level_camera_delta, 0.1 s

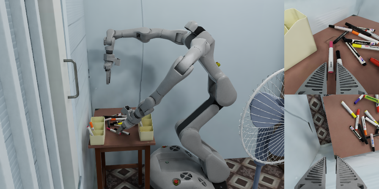R -281 642 2061, -8 100 -5, -10 -6 -99, 32. L -156 845 1581, -53 72 44, 64 -1 77, 27. Camera 870, 0 34 94, 100 0 0

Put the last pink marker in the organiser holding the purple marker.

R500500500500500500501 L500502499500500500480
